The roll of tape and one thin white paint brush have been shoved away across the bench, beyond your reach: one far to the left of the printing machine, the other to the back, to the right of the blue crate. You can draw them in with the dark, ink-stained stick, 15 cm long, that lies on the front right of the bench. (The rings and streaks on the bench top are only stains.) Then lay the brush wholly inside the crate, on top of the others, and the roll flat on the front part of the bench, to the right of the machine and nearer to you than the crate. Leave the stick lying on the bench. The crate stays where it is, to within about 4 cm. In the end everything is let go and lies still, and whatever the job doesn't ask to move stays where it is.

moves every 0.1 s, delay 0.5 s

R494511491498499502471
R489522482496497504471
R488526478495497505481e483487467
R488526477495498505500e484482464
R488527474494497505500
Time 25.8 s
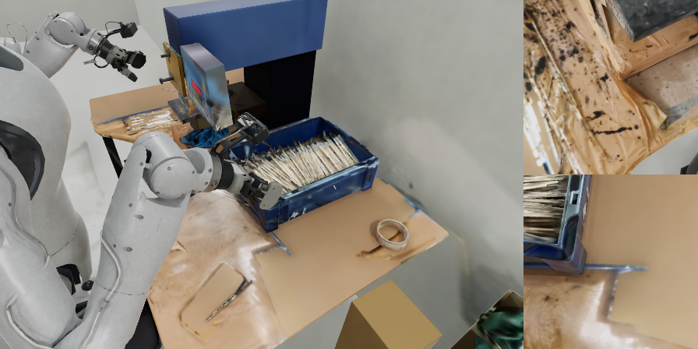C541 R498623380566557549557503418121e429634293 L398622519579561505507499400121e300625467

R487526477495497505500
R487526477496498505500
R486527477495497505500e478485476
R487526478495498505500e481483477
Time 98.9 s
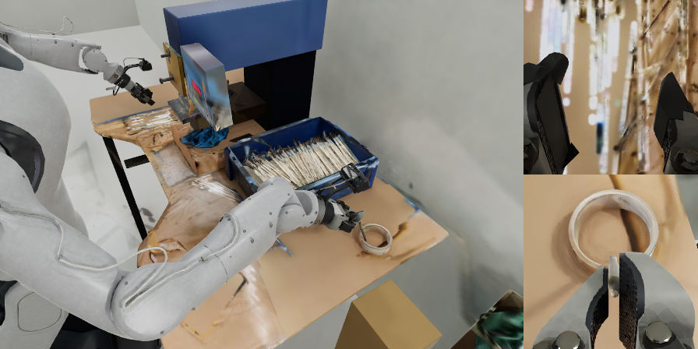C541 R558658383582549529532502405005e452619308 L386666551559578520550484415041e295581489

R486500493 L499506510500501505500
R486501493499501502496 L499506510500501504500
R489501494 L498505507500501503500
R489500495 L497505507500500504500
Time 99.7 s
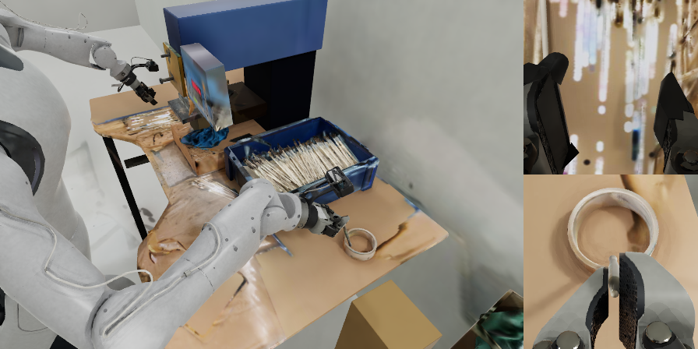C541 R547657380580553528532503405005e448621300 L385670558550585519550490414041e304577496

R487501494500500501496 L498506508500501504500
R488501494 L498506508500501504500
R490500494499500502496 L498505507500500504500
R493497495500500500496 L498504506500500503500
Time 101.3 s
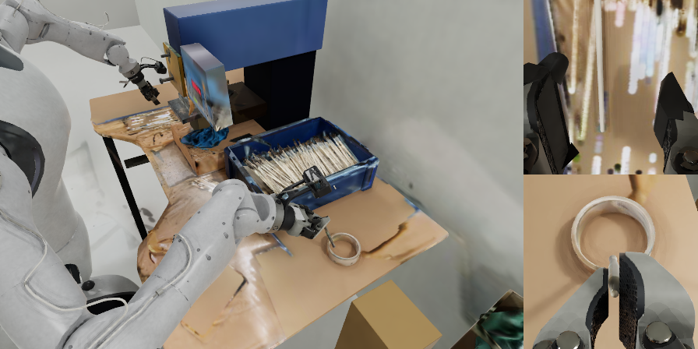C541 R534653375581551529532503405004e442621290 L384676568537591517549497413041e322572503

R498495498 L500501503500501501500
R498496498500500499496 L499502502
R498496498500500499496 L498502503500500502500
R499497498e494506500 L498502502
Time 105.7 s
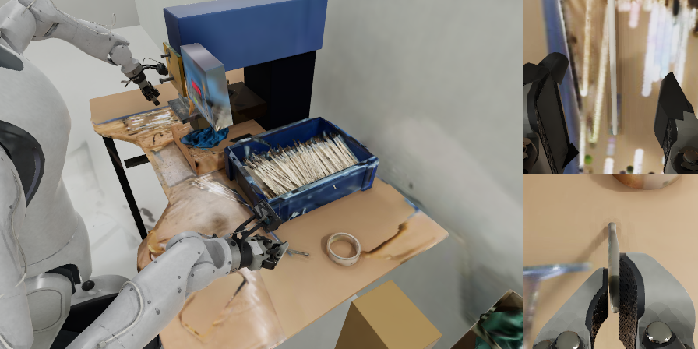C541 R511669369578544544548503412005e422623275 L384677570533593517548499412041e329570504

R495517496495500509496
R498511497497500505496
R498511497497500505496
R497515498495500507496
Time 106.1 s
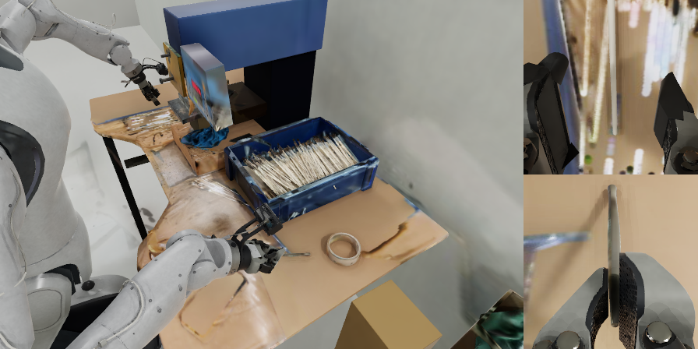C541 R508674367573554542548503412005e423622275 L384677570533593517548499412041e329570504

R497517498495500508496
R498517498495501508496
R499511498497501505496
R500505499
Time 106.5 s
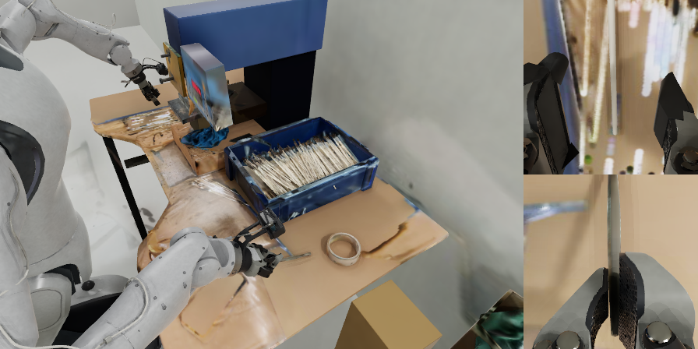C541 R506678366567563539548503412005e425621276 L384677570533593517548499412041e329570504

R500503499
R500503499499500501538
R499502500500500501538
R500500501500500500530
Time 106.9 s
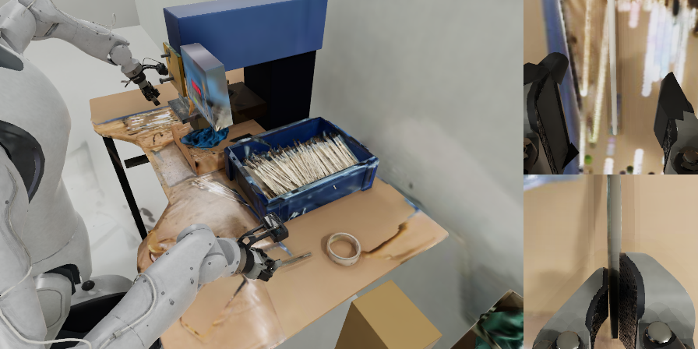C541 R505684366561571535547502412005e427622277 L384677570533593517548499412041e329570504

R501500501500500500511
hold
hold
hold
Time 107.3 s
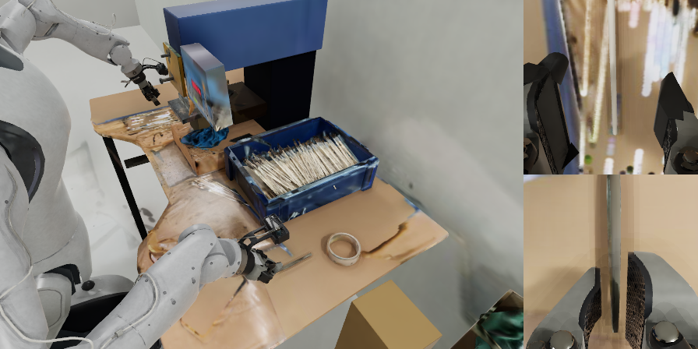C541 R505685365560572534547502412022e428622278 L384677570533593517548499412041e329570504

hold
hold
R500499500
R500493500
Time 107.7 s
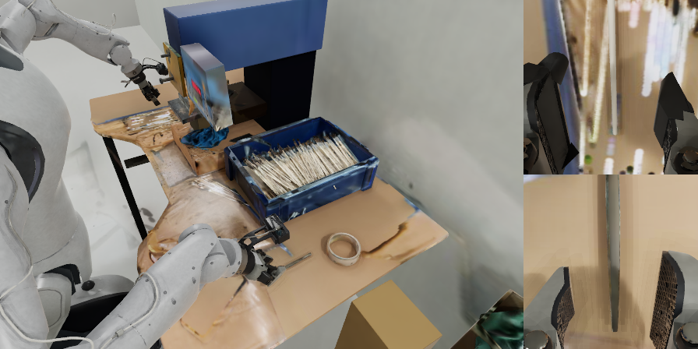C541 R505685365560572534547502412042e428622278 L384677570533593517548499412041e329570504

R501487500
R503483500
R504482499500501500500
R503482499
R504482500500502499500e501499500 Le504496500
R503483500e501500501 Le504496500
R502487501
R507492502500501500540
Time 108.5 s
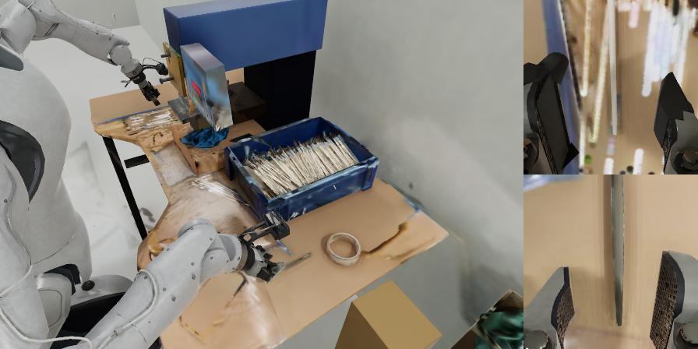C541 R505680366559573534547503412042e429621277 L384677570533593517548499412041e329570504

R513496503499502501540
R516497505499502500540
R515497506500501500540
R515497506500501501535
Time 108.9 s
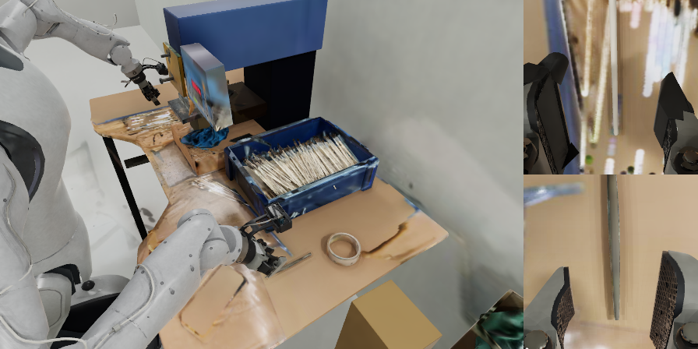C541 R505674366560573533546503411042e430620278 L383677570533593517548499412041e330569504

R515498505500502501521
R512497505500501500507
R511499505500501500500
R513500505
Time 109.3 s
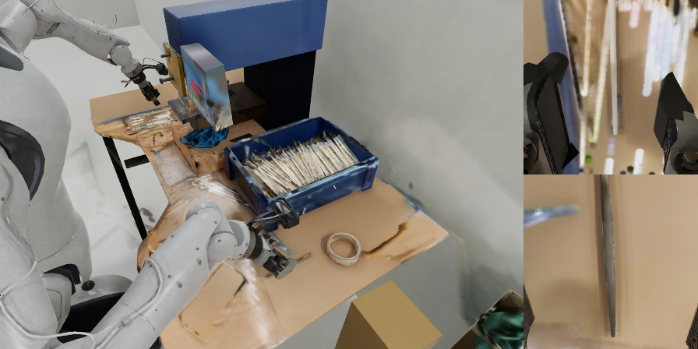C541 R511673367560574531544502410099e433622281 L384677570533593517548499412041e330569504

R515500505500501500500
R515500505500502500500
R515500505
R514500506500501501500
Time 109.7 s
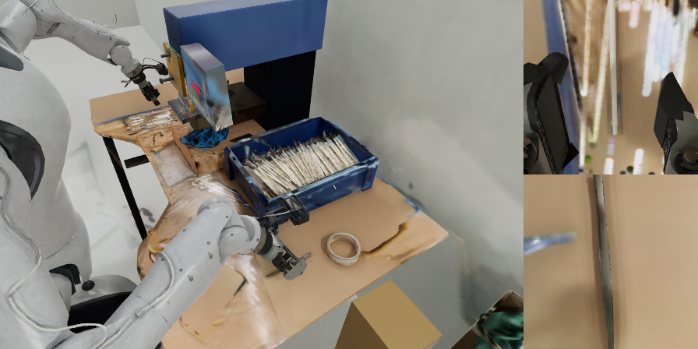C541 R516673369560575530542502409119e435623285 L384677570533593517548499412041e330569504

R514500505
R514499505500502500500 L499503500499500502500
R514500505 L498507499498500504500
R514500506500501501500 L496510499498500506500
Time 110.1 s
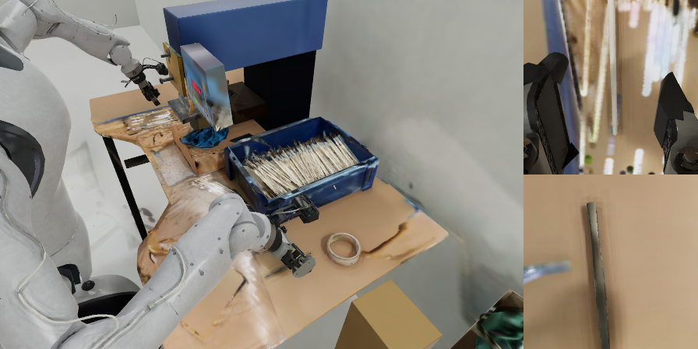C541 R521673370560575528541502409119e438624289 L384677570533593517548499412041e330569504

R515499505 L496510499497500506500
R516499505500502500500 L496509499497500505500
R514500505 L496509500498500505500
R512500506499501501500 L496509500498500504500
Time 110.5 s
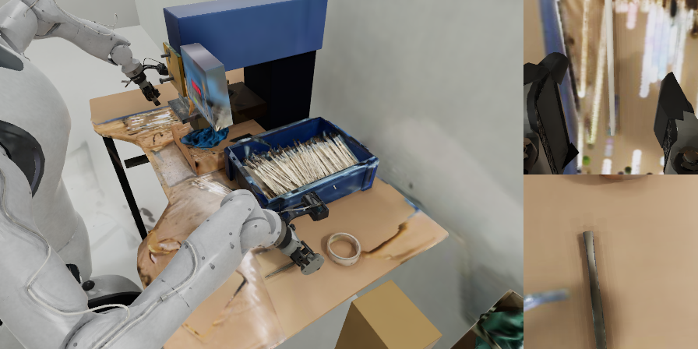C541 R527674372560576527539503408119e441625294 L384678570531594516548499412041e332569504

R513500505 L497509500499500504500
R515499506500502500500 L496510500499499504500
R515500505 L497510500498499504500e517505500
R514500506 L497510500498500503500e518505499
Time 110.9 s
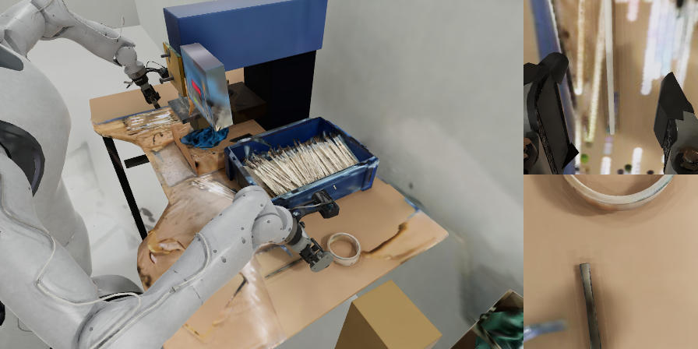C541 R532674374559576526537503407119e443625298 L383682569525596512548499412041e337571505

R514499505500501501500 L495509501500501504500
R511499504 L494508500500500504500
R510498504 L497505500
R509500503500501500500 L497504501
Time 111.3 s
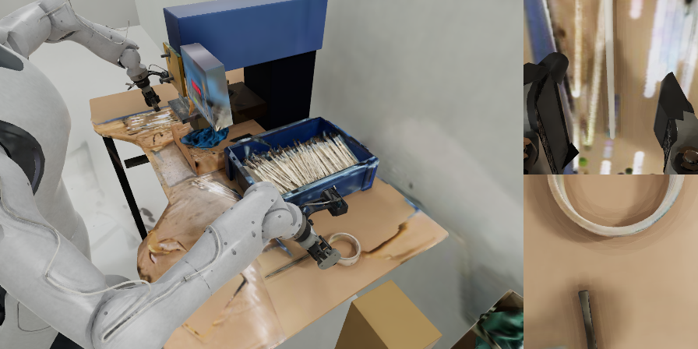C541 R537674376559577524535502407119e447625304 L383685568521597509549498413041e342574505

R509500503 L498503501
R509500503 L499503501
R508499503499501500500 L500502501e508501499
R507499503 L500502500e508500499
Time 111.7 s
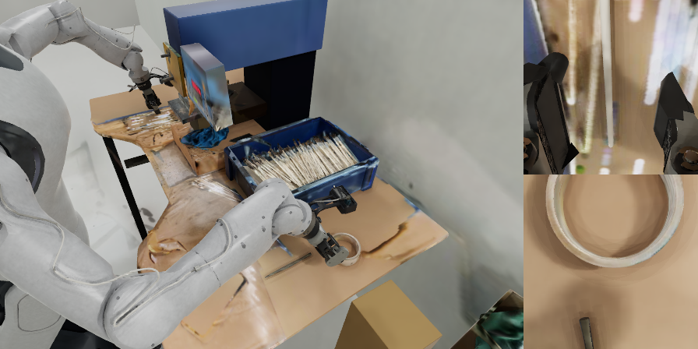C541 R542674378558578524535503406119e449624308 L382688568518598509548499412041e346575504

R506499503 L497501501
R505500502 L498501501
R505500501
R505499502 L499501501
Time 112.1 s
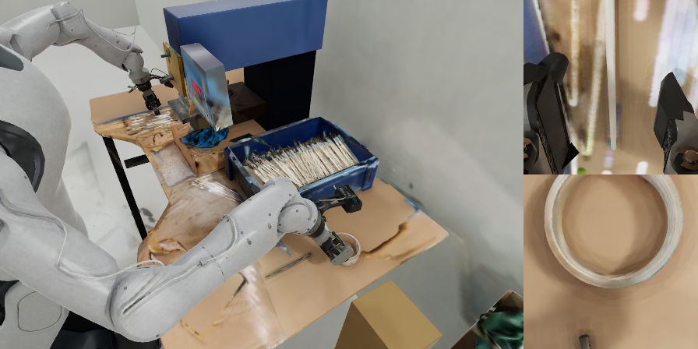C541 R545675379558578523534503406119e450623312 L382689568517598508549499413041e347576504

R506499502500501500500 L499502501
R506499502 L499502501
R506499502
R505500502 L500501500e507500499
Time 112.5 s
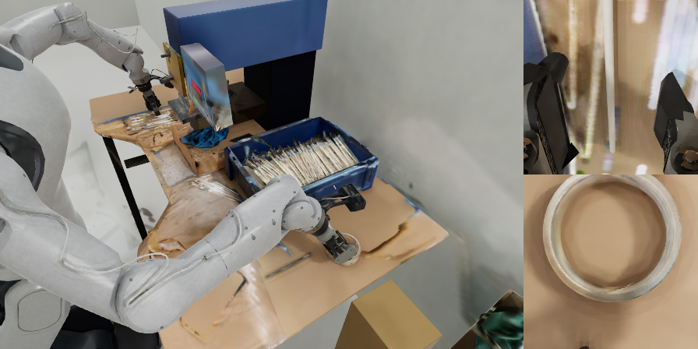C541 R547675380558579522533502406119e452623315 L381689568517598509548499413041e349576504

R505500502 L500502500e508500499
R505500502500501500500 L497501501
R505499501 L498501502
R503499501
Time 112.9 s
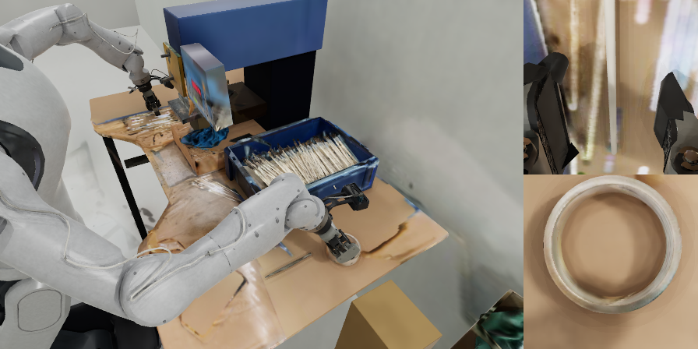C541 R549675380558579522532502405119e453622316 L381690568517598509548500413041e349576504

R502499500
hold
hold
hold
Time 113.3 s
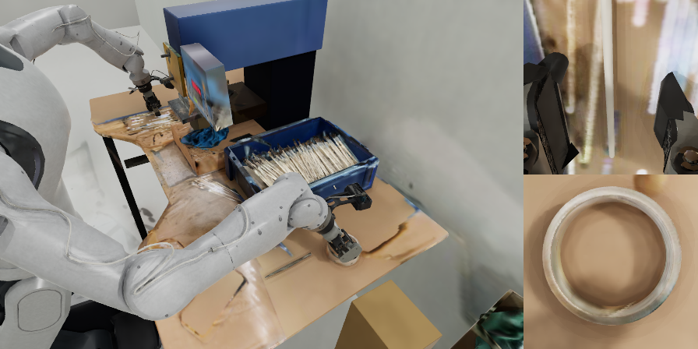C541 R550675381557579521532502405119e453621318 L381690568517598509548499413041e351577504

hold
L499502499
L499503499
L499503499
L499503499
L499503498
L498503497
L498503497
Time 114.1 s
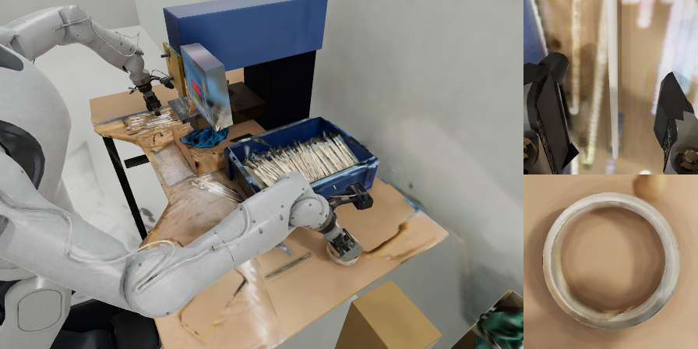C541 R551675381558579521531502405119e454621319 L381690569517598509549500413041e351577504

L498503497
L499503497
L499503497
L498503497
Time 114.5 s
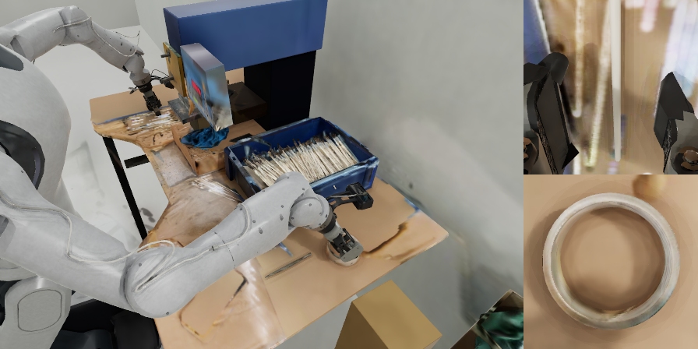C541 R551675381558579521531502405119e454621319 L382690569517598509549500413041e351577504

L498503497
L498503497
L498503497
L498503497
R502506502499500501500 L498503497
R504511503499500502500 L499503497
R504514503499500503500 L499503497
R505514503499500503500 L498502497
R505513503499500503500 L498502497
R503513503 L499502497
R501514501 L499502497
R499516500 L499502497
R499513500 L499502497
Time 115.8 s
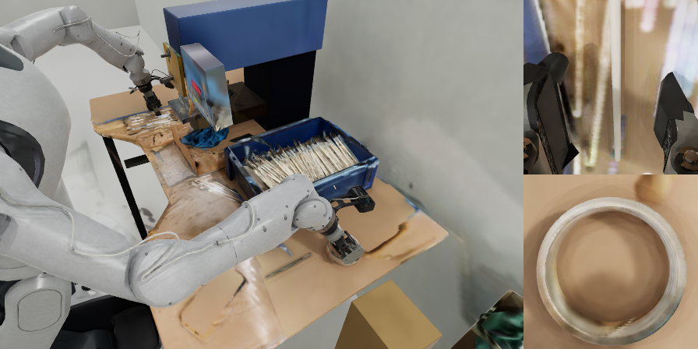C541 R553680381555581520532502405119e455620324 L382690569517598509549500413041e351577504

R498508500500500501460 L499502497499500500460
R498503500500500501460 L499502497499500500460e505500499
R499501500500500500460 L498503497499500500471e505500499
R499501500500500500460 L497502498500501501490
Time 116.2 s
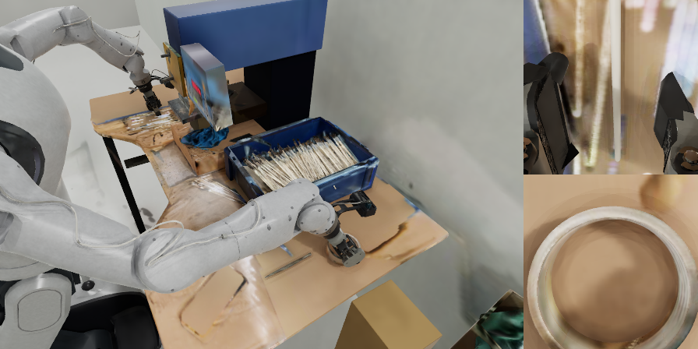C541 R554684382554582520532502405119e455619328 L382690569517598509549500413041e351577504

R499501499500500500460 L498501499
R499501499500501500460 L498502499
L498502499
L498496497501500499498
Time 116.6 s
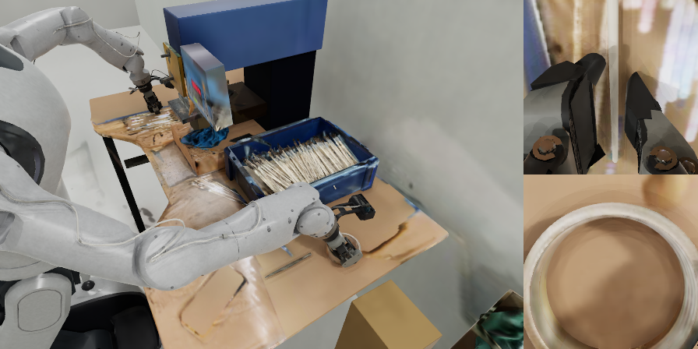C541 R554686382554582520532502405097e455619329 L382691569518598509549499413002e352577504

L497490496502500497498
L498487496502499496498
R500495499 L499486497502499496498
R500489499 L500487497502500496498
